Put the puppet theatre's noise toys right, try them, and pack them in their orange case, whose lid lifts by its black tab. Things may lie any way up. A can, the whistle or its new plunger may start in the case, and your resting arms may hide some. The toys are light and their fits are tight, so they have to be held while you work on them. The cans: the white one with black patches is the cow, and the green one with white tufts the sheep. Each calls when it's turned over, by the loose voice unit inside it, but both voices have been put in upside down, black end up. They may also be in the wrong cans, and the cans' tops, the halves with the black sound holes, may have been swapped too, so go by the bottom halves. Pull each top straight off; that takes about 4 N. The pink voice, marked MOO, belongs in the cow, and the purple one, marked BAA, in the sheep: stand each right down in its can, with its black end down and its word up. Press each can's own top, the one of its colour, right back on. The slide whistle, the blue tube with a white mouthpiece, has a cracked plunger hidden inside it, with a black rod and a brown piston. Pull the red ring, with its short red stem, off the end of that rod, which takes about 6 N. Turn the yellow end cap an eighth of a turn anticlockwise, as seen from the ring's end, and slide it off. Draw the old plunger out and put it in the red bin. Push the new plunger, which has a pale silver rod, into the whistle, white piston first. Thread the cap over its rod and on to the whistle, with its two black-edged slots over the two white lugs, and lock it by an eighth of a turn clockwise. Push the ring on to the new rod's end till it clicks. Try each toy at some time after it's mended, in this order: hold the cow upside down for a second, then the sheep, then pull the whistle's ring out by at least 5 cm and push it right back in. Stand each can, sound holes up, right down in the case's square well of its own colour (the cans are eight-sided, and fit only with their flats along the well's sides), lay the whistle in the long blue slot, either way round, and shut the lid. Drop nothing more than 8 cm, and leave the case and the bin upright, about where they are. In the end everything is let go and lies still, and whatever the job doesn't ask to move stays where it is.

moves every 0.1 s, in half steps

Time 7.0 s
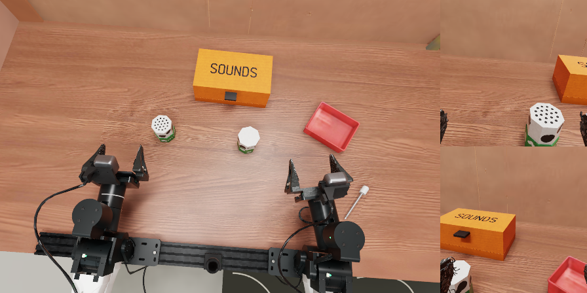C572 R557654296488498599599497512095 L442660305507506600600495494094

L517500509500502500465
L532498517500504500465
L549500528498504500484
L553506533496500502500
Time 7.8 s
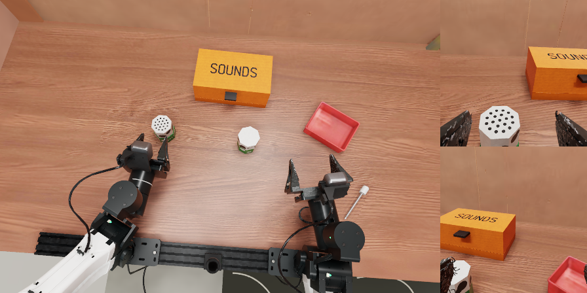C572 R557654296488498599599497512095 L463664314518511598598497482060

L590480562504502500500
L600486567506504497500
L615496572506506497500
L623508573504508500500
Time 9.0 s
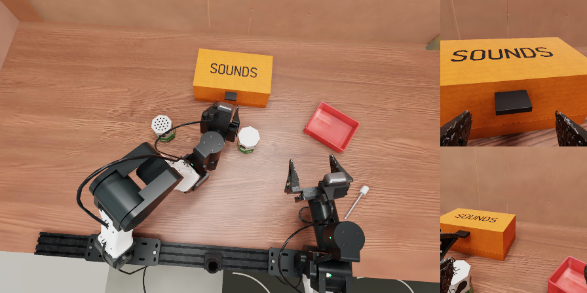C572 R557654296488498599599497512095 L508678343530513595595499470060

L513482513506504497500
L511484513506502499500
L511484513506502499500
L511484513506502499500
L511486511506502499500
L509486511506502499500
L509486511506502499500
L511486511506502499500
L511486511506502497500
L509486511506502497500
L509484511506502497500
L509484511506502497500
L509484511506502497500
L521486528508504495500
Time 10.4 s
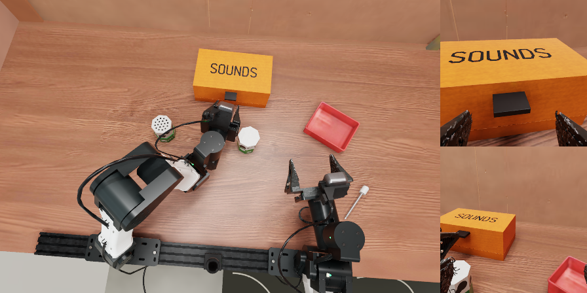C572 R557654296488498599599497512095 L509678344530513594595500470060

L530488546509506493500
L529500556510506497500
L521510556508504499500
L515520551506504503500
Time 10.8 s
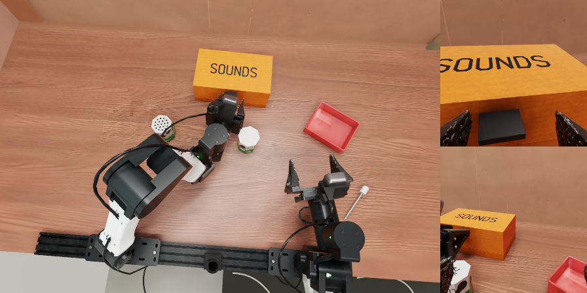C572 R557654296488498599599497512095 L512680351531510594595498469060

L512522549506504503500
L513506535506504501500
L510492523508502499500
L501490512504500498500
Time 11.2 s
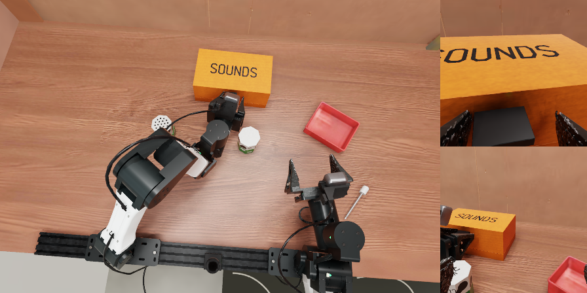C572 R557654296488498599599497512095 L513684354532511594595500468060

L493498507500498500500
L493500507
L495500507
L495498507
L495498507
L495498507
L495498507
L495498507
L495498507
L495498507
L495498507
L495498507
L498498504
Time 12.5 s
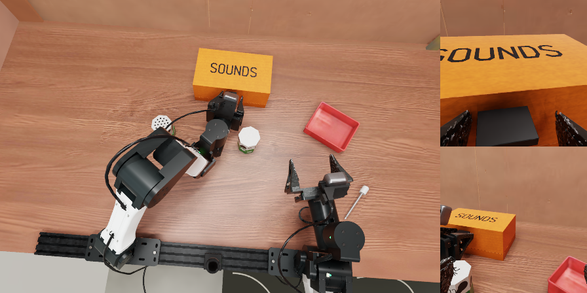C572 R557654296488498599599497512095 L512684354531511594595500469060

hold
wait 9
L502498502502500500495
L502498502502500500495
L502498500502500500495
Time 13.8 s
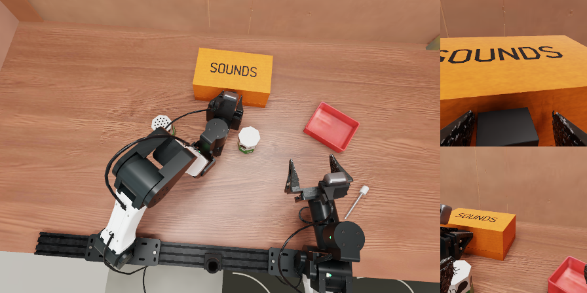C572 R557654296488498599599497512095 L512684355531510594595500469055

L502500500500502500495
L502500500500502500495
L500502498500500500495
L502502498500500500495
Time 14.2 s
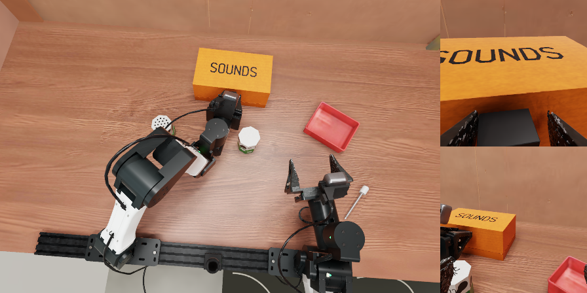C572 R557654296488498599599497512095 L512684355531510595595500469049

L502502498500500500495
L502502498500502500495
L504502498500502500495
L506502495500502500495
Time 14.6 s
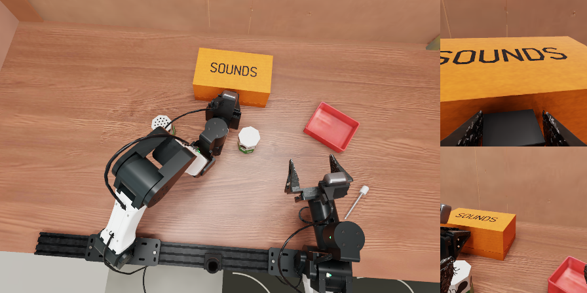C572 R557654296488498599599497512095 L512684355530510595595500470041

L506502495500502500495
L508502495500504500495
L508502495500504500495
L510502495500504500495
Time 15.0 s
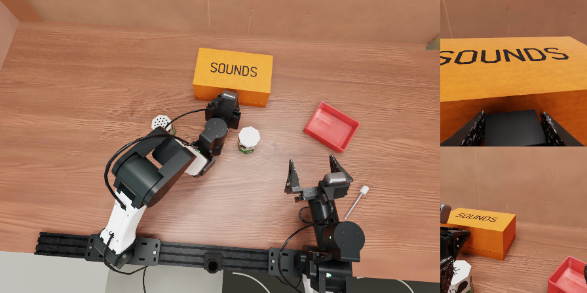C572 R557654296488498599599497512095 L511684355530510595595500470039

L508502495500504500495
L517452509504506496508
L524404524507508493500
L523378534509508491500
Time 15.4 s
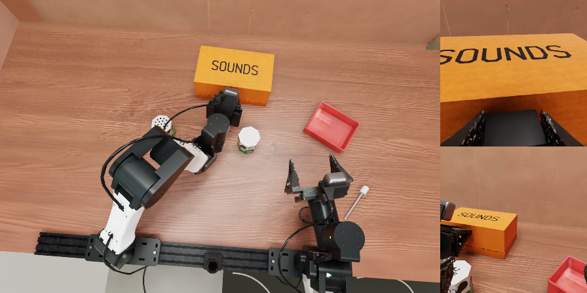C572 R557654296488498599599497512095 L512683358529514595596501470039

L520356540513508489500
L520350546515508489500
L518354549513508489500
L519390555507508493500
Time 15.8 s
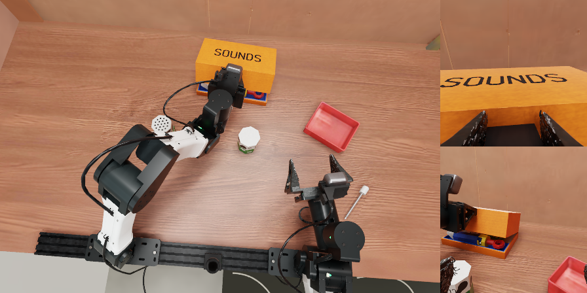C572 R557654296488498599599497512095 L514669367530514594595499470038

L519426561504508498500
L516440565502506500500
L514450569502506504500
L516470569501506506500
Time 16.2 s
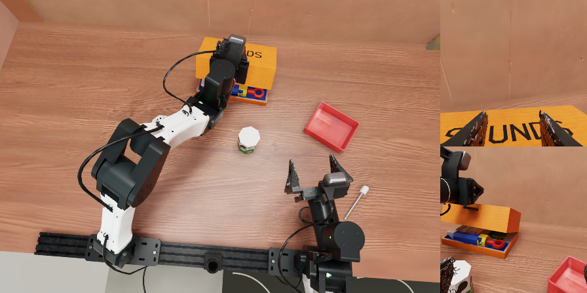C572 R557654296488498599599497512095 L515657380530514594595499470038

L516478571500506504500
L518486571498506504500
L518488571498506502500
L518494567500506502500
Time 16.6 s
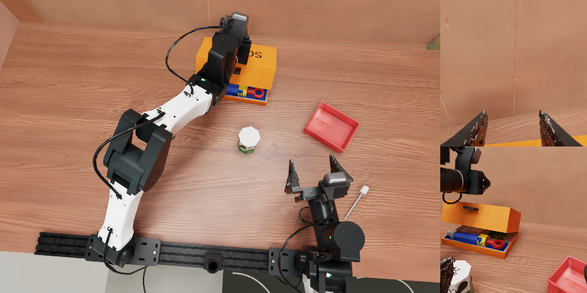C572 R557654296488498599599497512095 L517655391530516594595500470038

L518500563500506502500
L515508559500506502500
L515512557500506502500
L515514551498506502500
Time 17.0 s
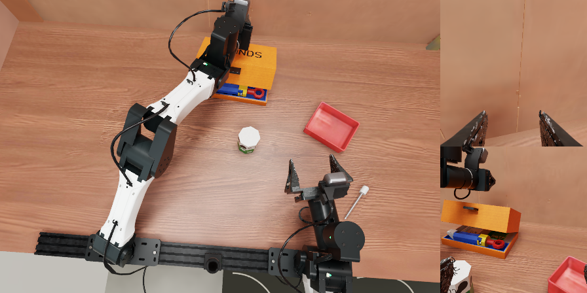C572 R557654296488498599599497512095 L518655404530517594595499469038

L514516545498506502500
L515514531
L512512521
L511514515
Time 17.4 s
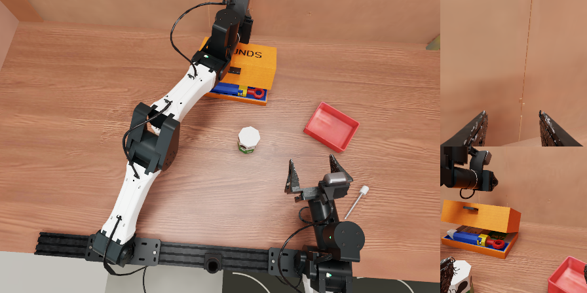C572 R557654296488498599599497512095 L519656409531517593595499469038

L511512513
L509514513
L509516511
L509518511
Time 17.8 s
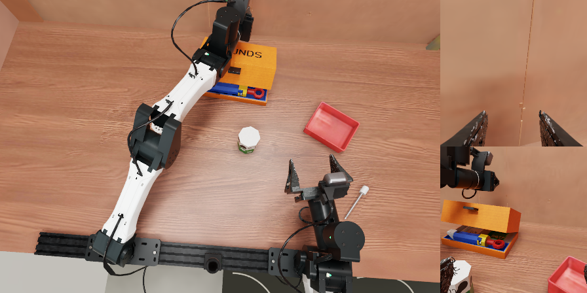C572 R557654296488498599599497512095 L519656412531517593595499468038

L509518511
L509518509
L507516509
L507514509
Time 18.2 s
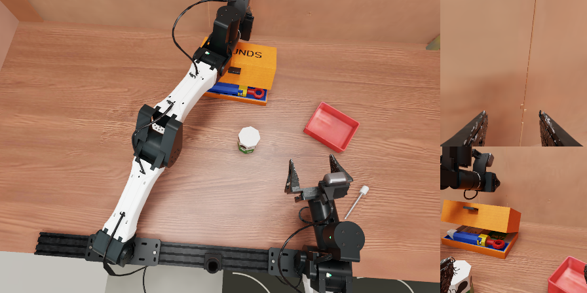C572 R557654296488498599599497512095 L519657413531517593595499468038

L507514509
L507516507
L507516505498504504500
L507516505
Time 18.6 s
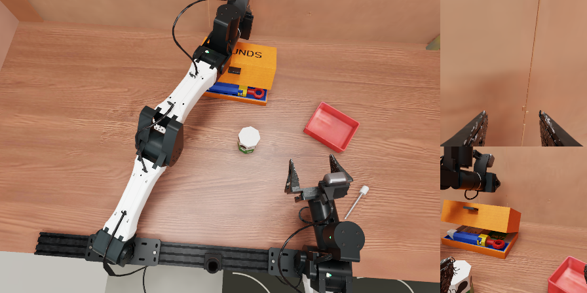C572 R557654296488498599599497512095 L519658415531518593595499468038

L508512505
L508512503
L508514501
L504520500498500502500
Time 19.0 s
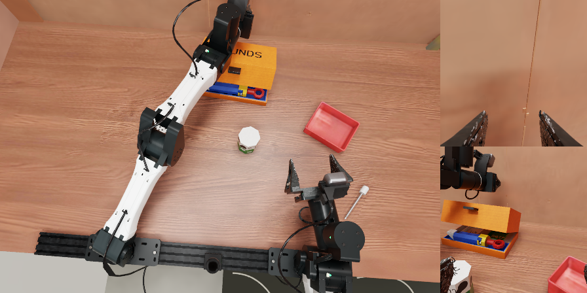C572 R557654296488498599599497512095 L520658415531518593595499468038

L500524500496498502500
L500526500
L500526500
L502526500
L502526500
L502526500
L502526500
L502526500
L502524500
L502524500
L502522500
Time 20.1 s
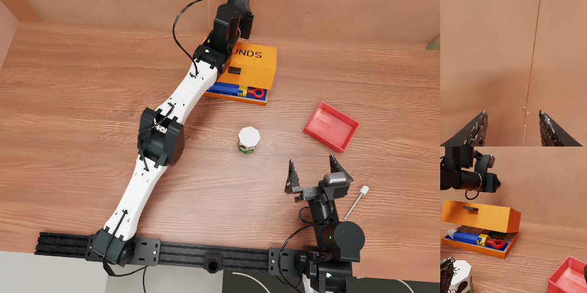C572 R557654296488498599599497512095 L520659415531518593595499468038

L502520500
L502520500
L502518500
L502516498
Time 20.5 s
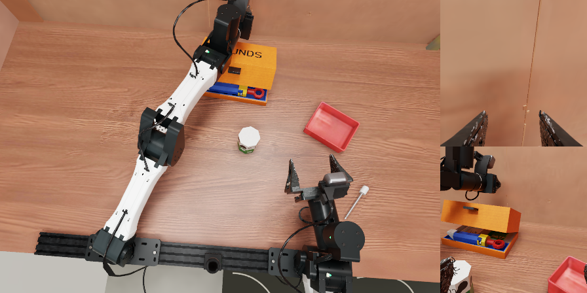C572 R557654296488498599599497512095 L520659415531518593595499468038

L502514498
L502516498
L502512498
L502512500
L502510498
L502510498
L502510500
L502510500
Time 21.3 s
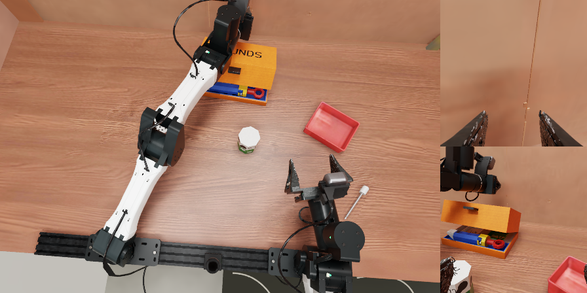C572 R557654296488498599599497512095 L520660415531519593595499468038

L502508500
L502508500
L502506498
L502508500
L502508500
L502508500
L502508500
R491500511498502502465 L483470493504496498500
R484500522496502502465 L465434489506492495500
R475506538492508505484 L424424477500486496500
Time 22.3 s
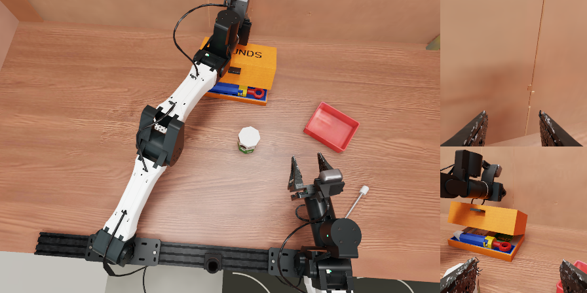C572 R553653298484497599599498516061 L517667414530525592595500469038

R478506548489514507500 L387386468503480494500
R477508556485520509500 L360372458501474494500
R479498562487524509500 L349388451496472496500
R472478571493526509500 L354414441492472499500
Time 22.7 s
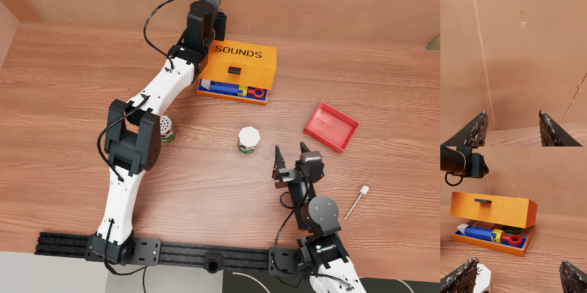C572 R544657307486507599599502514061 L495656409517530594598500482038

R465474579495528508500 L360438434488472499500
R452476595493528509500 L365448430488474497500
R441474606493530509500 L365444426490474497500
R434470614495530507500 L366440419492472497500
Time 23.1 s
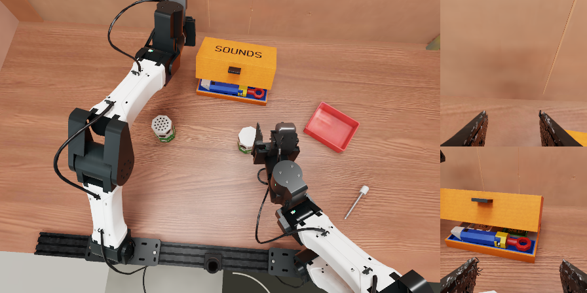C572 R533659323495517598600502505061 L472654398504542591600500496038

R428464617499530506500 L368440415494472497500
R426468617498530504500 L374444411493474495500
R424474615498528502500 L375452407492474495500
R433478610502526500500 L379458402492474495500
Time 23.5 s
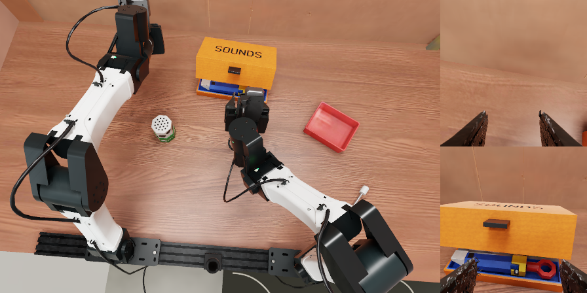C572 R520658340505522597600501495061 L453651386492549587600500509038

R445482603504522500500 L383462400492474495500
R469496583506516499500 L392466395492476495500
R488506567506512501500 L400470392491478493500
R500502540504508502500 L406474390491478493500
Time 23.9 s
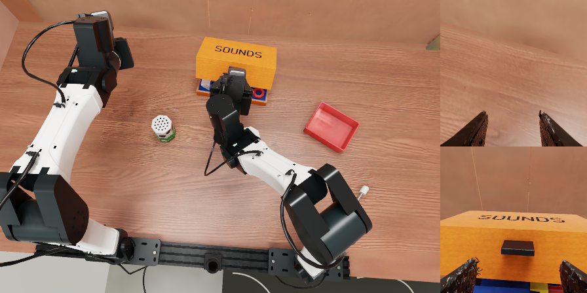C572 R512660354512522597599499488061 L432649370481558579597500523038

R504490526504506504500 L408478388491478491500
R508478517506506503500 L409484384491476491500
R510478517506506503500 L413488381491476491500
R509480515506506503500 L421492379491478491500
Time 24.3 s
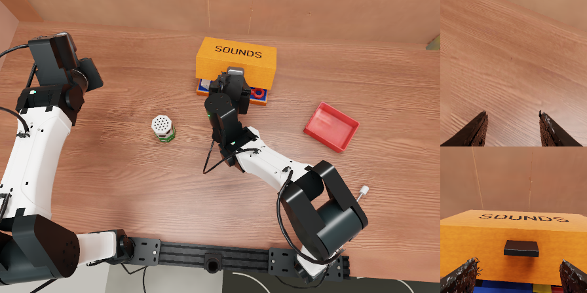C572 R511661355512523597599499488061 L412648348469567568591501541038

R509482515506506503500 L423496378489480493500
R509482515506506503500 L429500378489480493500
R509482515506506503500 L433504379489480491500
R509482515504506502500 L451504398491486493500
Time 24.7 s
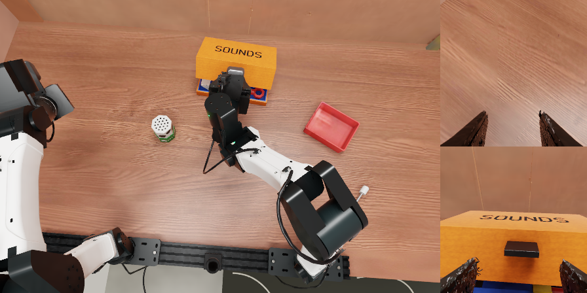C572 R511661355512522597599499488061 L398649328463574555583501555038

R509484515504506502500 L467504421495490494500
R509484515504506502500 L490502455
R511484515504506502500 L504500478
R509484515504506502500 L507504491500504498500
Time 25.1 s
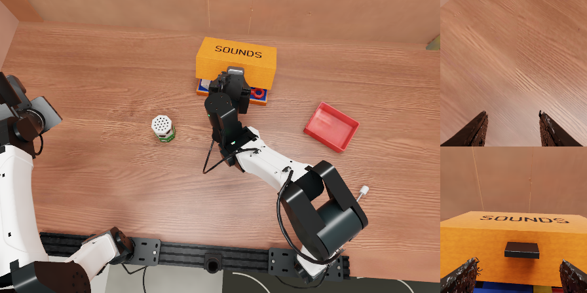C572 R511660356512522597599500488061 L393650321461576552581500559038

R509484515504506502500 L504510496498500498500
R509484515504506502500 L503508494
R511486515504506502500 L504508496
R511486513504506502500 L506508495
R509490511504504502500 L506508495
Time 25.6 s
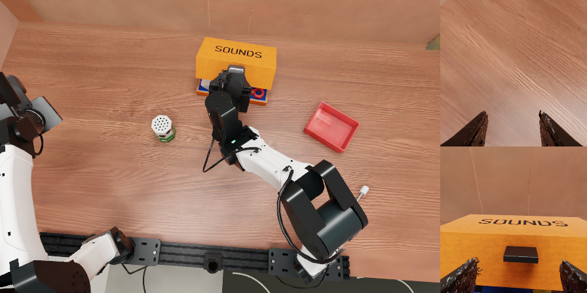C572 R511659356513522597599500487061 L393650321462576552581500559038

R507492509 L506506495
R507492509 L506506495
R507492509 L506506495
R507492509 L506506495
R505492508 L506506495
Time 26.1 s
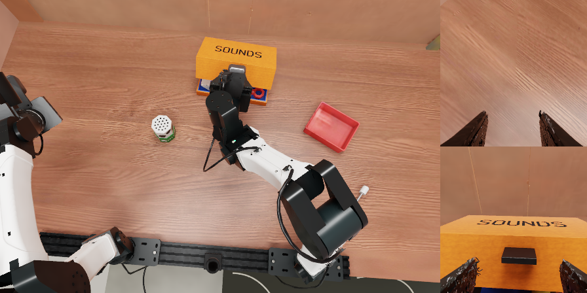C572 R512659357513521597599500487061 L393650321462576552581500559038

R503492506 L506506495
R503492506 L506506495
R505494506 L504502498
R505496506 L502498498
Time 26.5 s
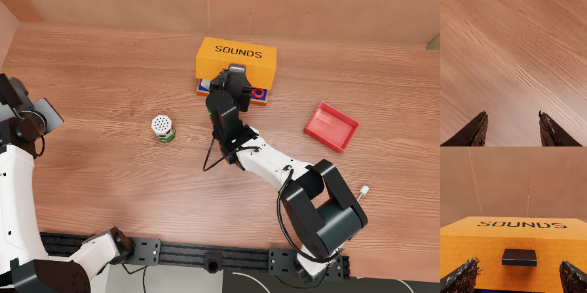C572 R512659357513521597599501486061 L394652320462577551581501559038

R504496504 L502496500
R502496504 L502496500
R502496504 L502496500
R502496504 L502494500
R502496504 L502494500
R502496504 L502496500
R502496504 L502496500
R502496502 L502496500
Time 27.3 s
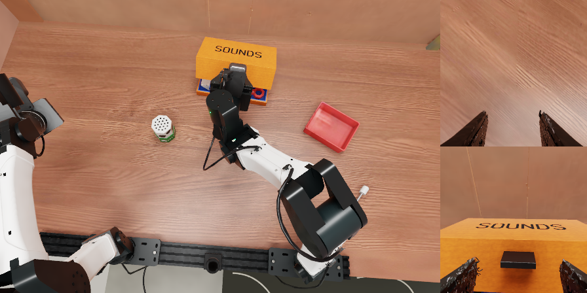C572 R512659357514520597599501486061 L394652320462577551581501559038

L502496500
L502496500
L502494500
L502494500
L502494500
R503510514 L502494500
R507524530500502500500 L502494500
R510538539 L502494500
